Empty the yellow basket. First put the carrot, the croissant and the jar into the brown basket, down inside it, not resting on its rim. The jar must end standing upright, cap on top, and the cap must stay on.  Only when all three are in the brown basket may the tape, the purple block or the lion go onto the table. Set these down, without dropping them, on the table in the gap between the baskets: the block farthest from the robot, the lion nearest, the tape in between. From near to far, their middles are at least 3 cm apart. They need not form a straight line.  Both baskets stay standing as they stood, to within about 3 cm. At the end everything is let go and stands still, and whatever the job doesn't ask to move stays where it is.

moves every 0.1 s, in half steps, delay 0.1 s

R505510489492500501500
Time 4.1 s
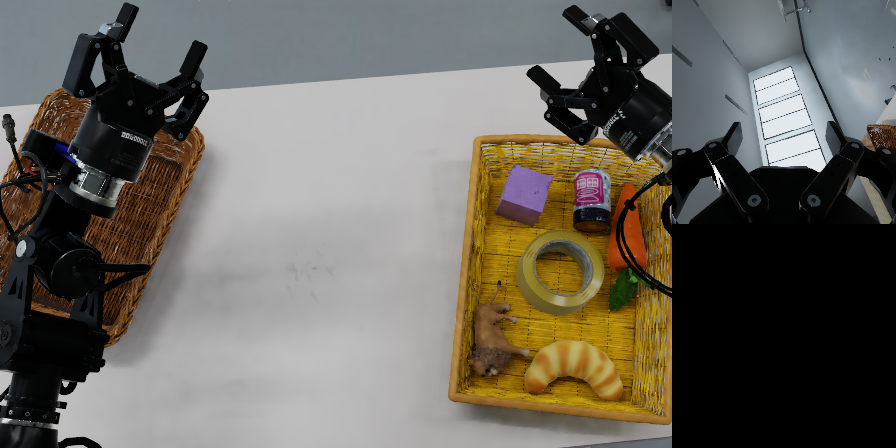C569 R558701382434502575525406524088e609705271 L459681374543462582437422497088e423712259

R509520477486500500500
R522542454472502500500
R530560437459504503500
R539576418449506502500
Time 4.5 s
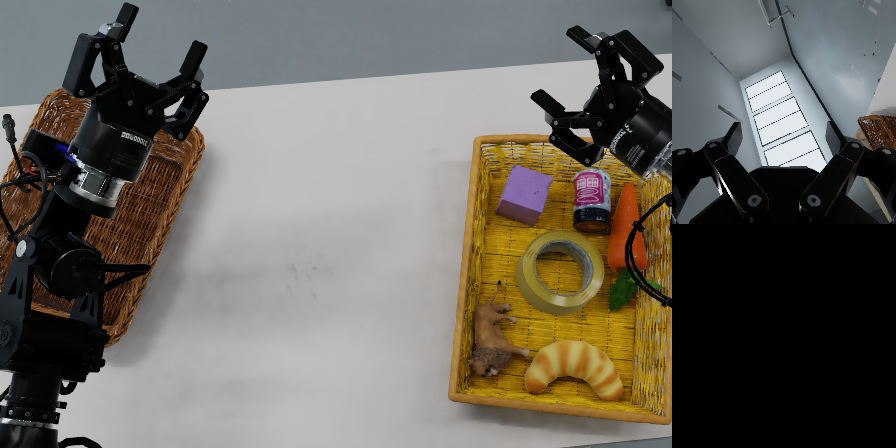C569 R560707376435513575527412539088e614705266 L459681374543462582437422497088e423712259

R540584408443508501500e573468437
R542588405441510501500e572452441
R547594403440512496500
R545590403440514498500
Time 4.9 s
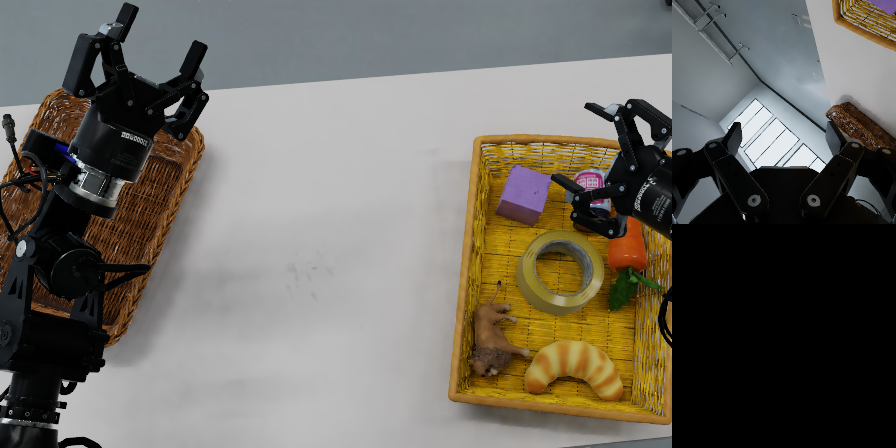C569 R568723357439541568532435569088e626700255 L459681374543462582437422497088e423712259

R543586403442514499500
R543584403442516499500e534446468
R545586403442518497500
R546586405444520493494
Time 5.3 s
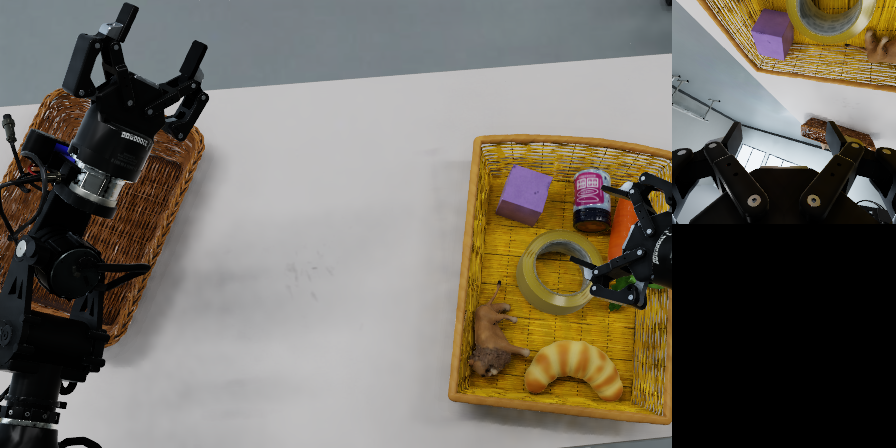C569 R576741337445567551542469586088e633693248 L459681374543462582437422497088e423712259

R544586405444520493494
R540580408446520493494e510464497
R541572417451520492500
R535556434461518491500
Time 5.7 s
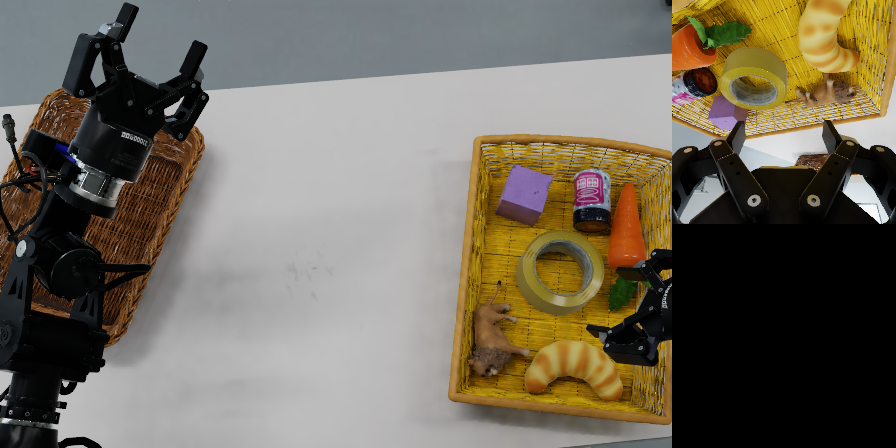C569 R584758318454585527554502584082e635686246 L459681374543462582437422497088e423712259

R525548445469516494500
R515532462478510497500
R510524471484506498500e500482512
R507510489492502497500e501482510
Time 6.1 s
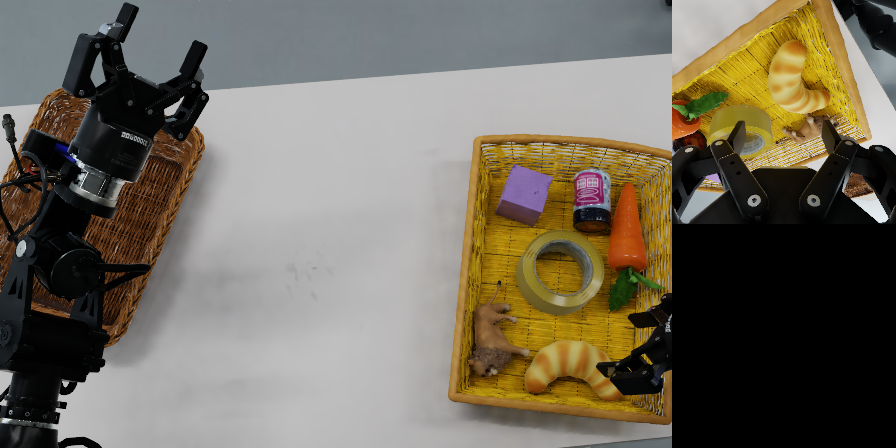C569 R589767307459590513562517577081e635685246 L459681374543462582437422497088e423712259

R506500501
hold
hold
hold
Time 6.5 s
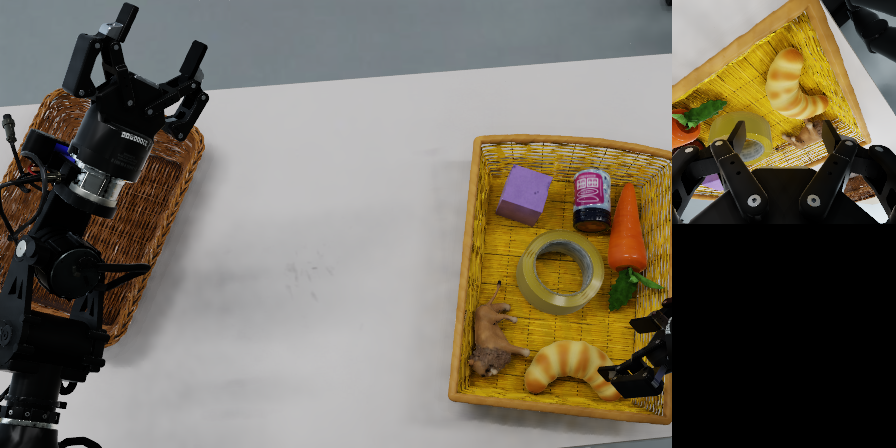C569 R589767306461591512562517576081e635683248 L459681374543462582437422497088e423712259

R498516498
R497534496
R491556491
R487566490e490522515
R487556490e490512519
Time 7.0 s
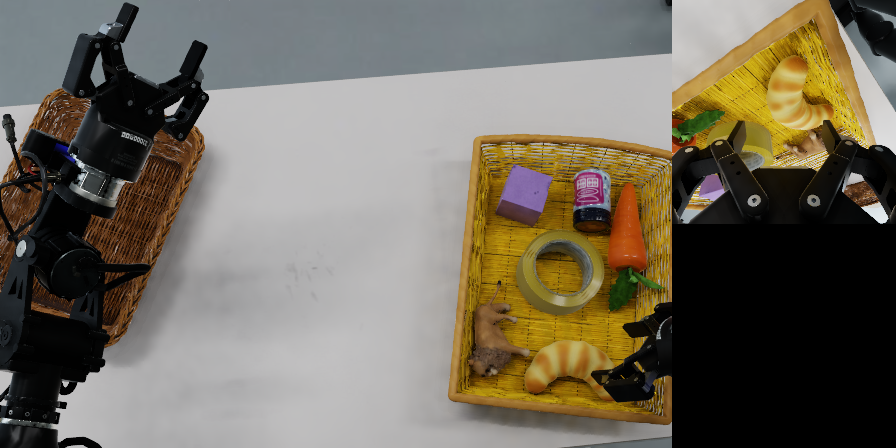C569 R589775306461591512563517576081e634687248 L459681374543462582437422497088e423712259

R490540499
R492528503
R492524499
R498514498500502500460e498490512
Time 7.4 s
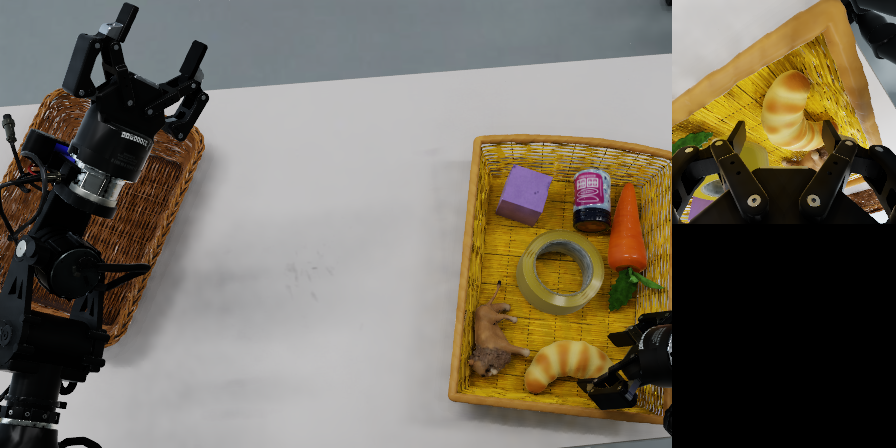C569 R587783305461591512562517576081e633689251 L459681374543462582437422497088e423712259

R501506496500502500460e500482514
R504498502500500498460 L505506495496500499500
R500498502500498500460 L511514489490500501500
R498500502500500500460 L523526479482502502500
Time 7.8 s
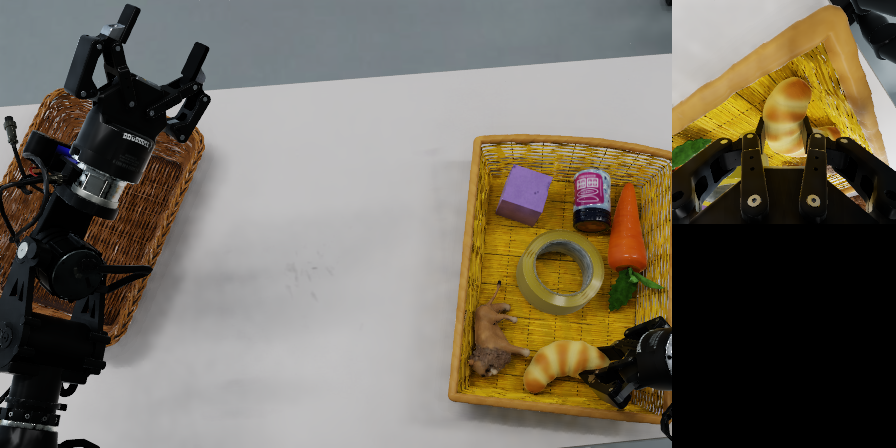C569 R587784305461591512563517576040e632687253 L460682374543464583437422499088e422713258

R498502502500500500460 L530534472476502501500
R500488500500500502460e503476508 L541548461467504502500
R504472501e505462509 L550558454461504503500
R506452513 L557564447457504503500
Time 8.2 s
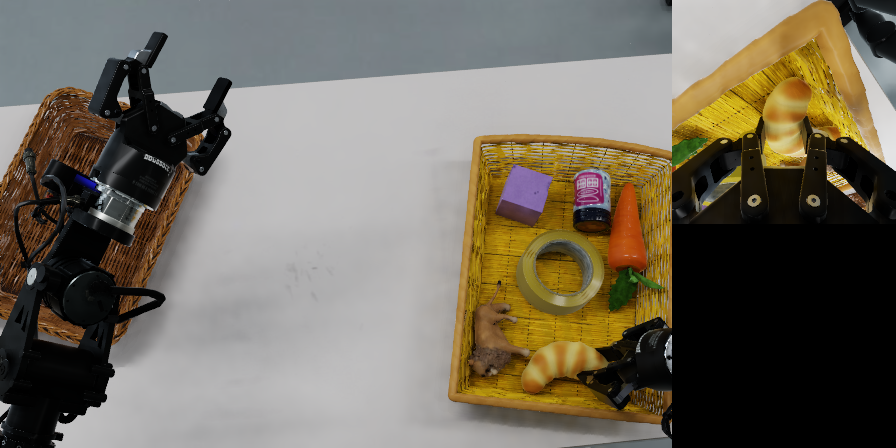C569 R586783304460591511563518576040e633685254 L466690368545482588438423516088e419715253

R495440520 L559566445455504502500
R461438537510502503490 L559566447455504502495
R435436554516504504490 L561564447455504502495
R410440561517502508490e486494532 L563562448455504502492
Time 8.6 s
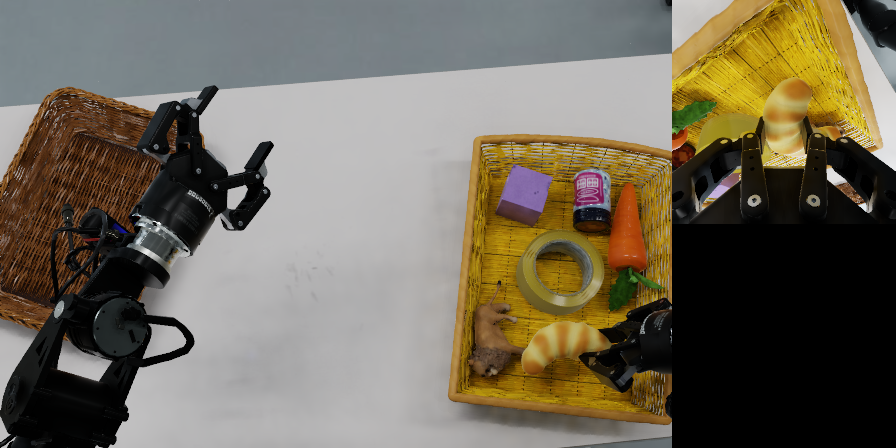C569 R583772310460590515564516575040e633680255 L477704358546512588439432541085e418715250

R395444567519502508490e476500545 L565558450458502501494
R390450573519502508490 L565560452458502501492
R384454570519502510490 L567562452456504500495
R384458570519504510490 L546572459454498510493e462334578
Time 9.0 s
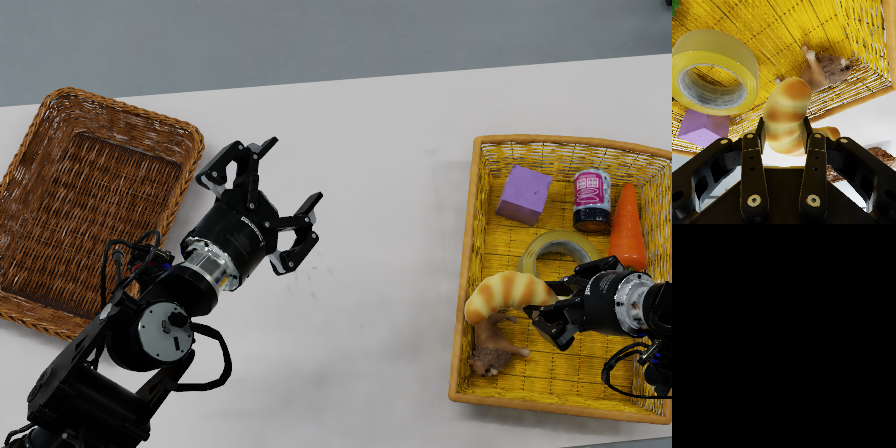C569 R562762324456585528566510574040e628682263 L492716348549537579440449562076e418709256

R382460570519504510490e448516560 L542580459450496512495e496354578
R391464563519502510490e444506559 L534576468454496512493e521386569
R402466560517502508490 L533562478460496511495e537420557
R419474550513502506490 L531536494477498507500
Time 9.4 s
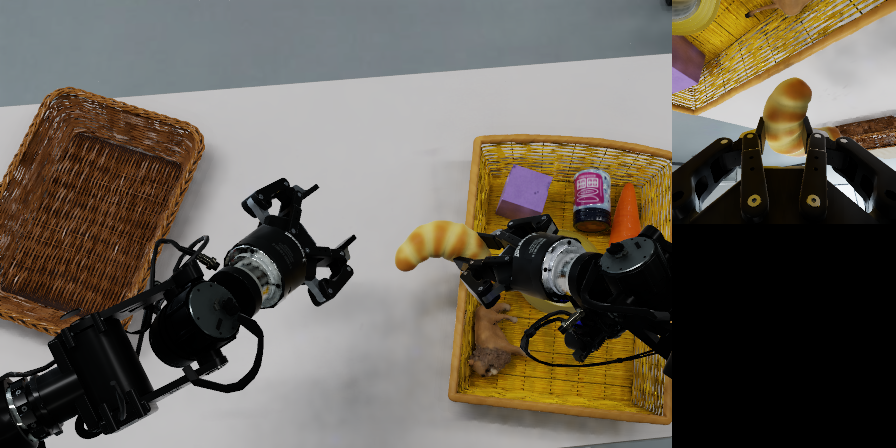C569 R541754337451578540568505573040e619686273 L501731340547562563441469575068e417688268

R430478539511502505490 L531528498483500504500
R452486528507502505490e468486528 L520526501486500502500e527476522
R465490520505500505490e477478523 L513516506490502501500
R488494515 L505504507
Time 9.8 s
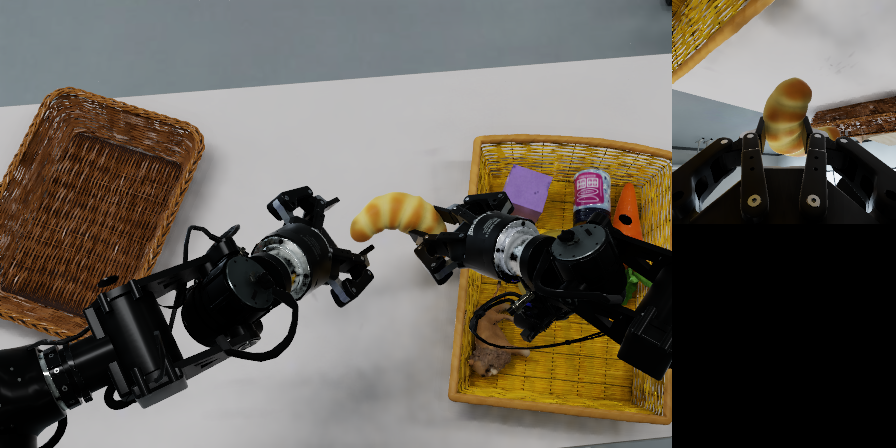C569 R528751344449573546569503572040e611687279 L506737339545571554441478578067e423683274

R495496505
hold
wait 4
L507510509
L512518516
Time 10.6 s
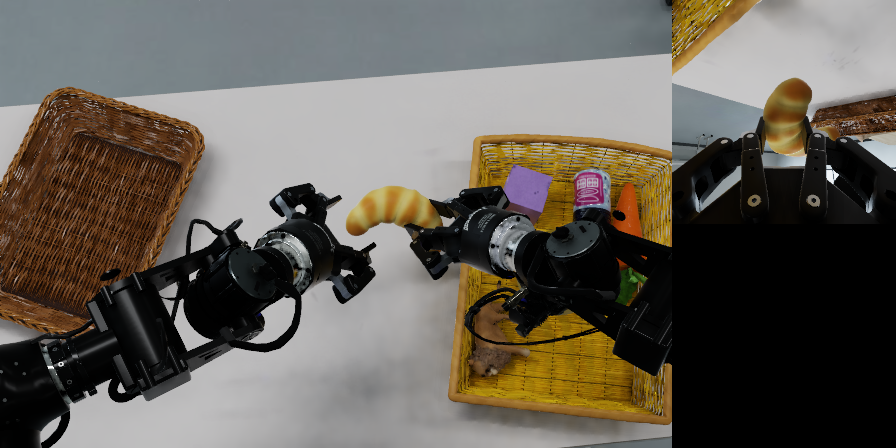C569 R527750345449572547569502572040e609685281 L506738340545571553442478578067e425682275

L518528520
L521536523500500502500e534488518
L518532518e534480518
L512518518
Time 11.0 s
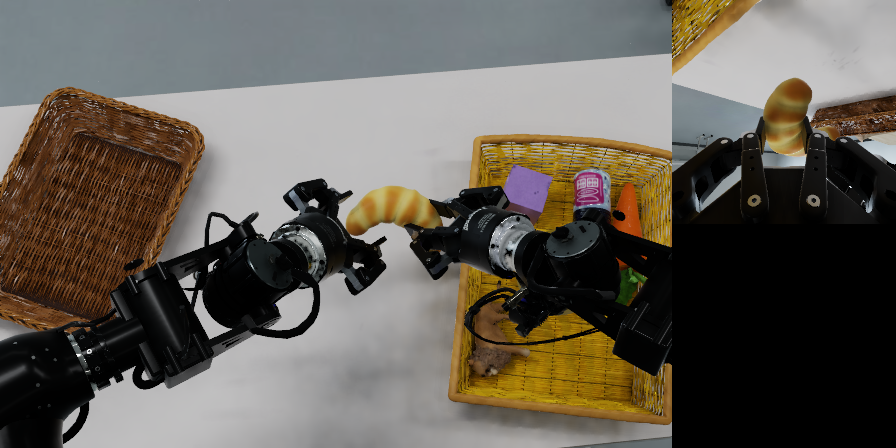C569 R527750345449572547569502572040e609685281 L510744344545572553442478578067e430682278

L510514513
L509514509
L505510505500500500460e513480506
L502504502500498500460e509474505
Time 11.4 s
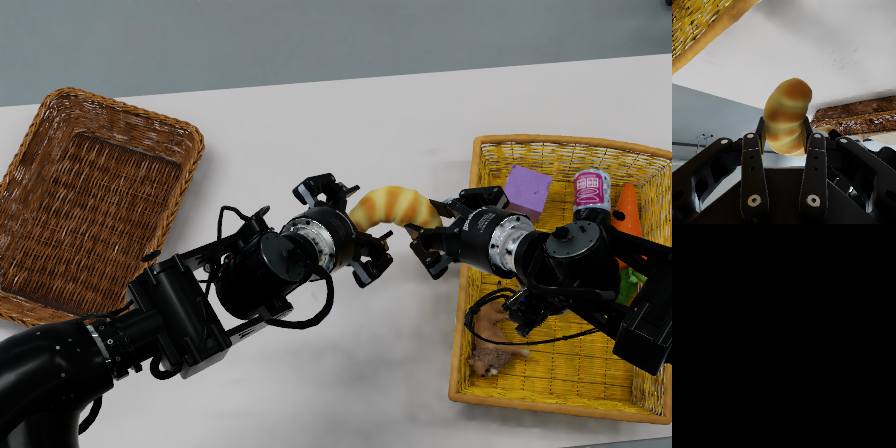C569 R527750345449572547569502572040e609685281 L512747346545572553442478578061e434681279

L498496504502498500460
L502498500500500500464
L502500498500500498469
L502500498500500498469
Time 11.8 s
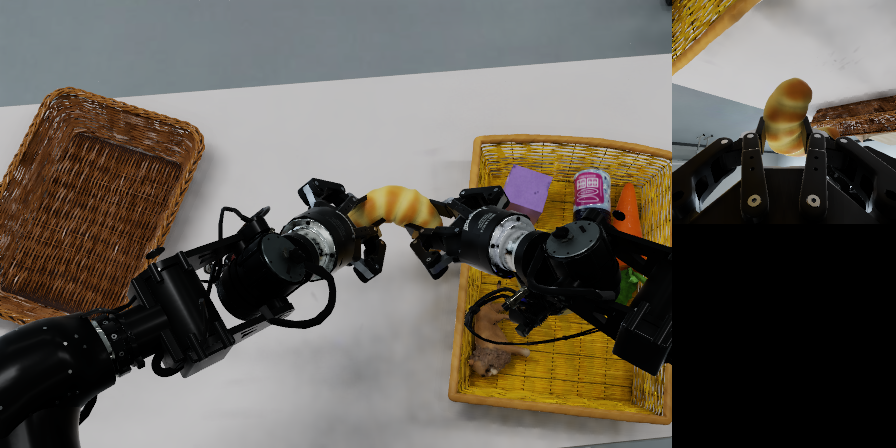C569 R527751346449572547569502572040e609685281 L512747347544571554441477578032e435678280

L502500498500500500469
hold
hold
R500498500500500500526
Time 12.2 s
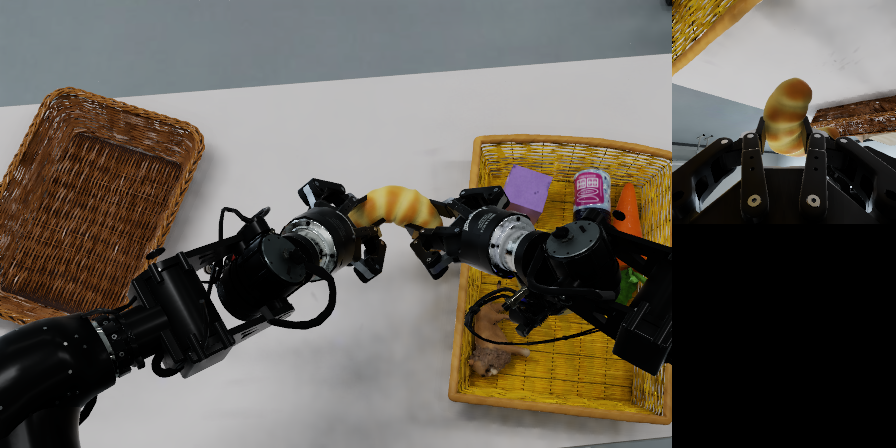C569 R527751346449572547569502572040e609685281 L512747347544571554441477578032e435678280

R500498500500500500526
R505492495500500500522
R511486489500500500506e512472500
R520476484e521460495 L481496504498494498490e494478499
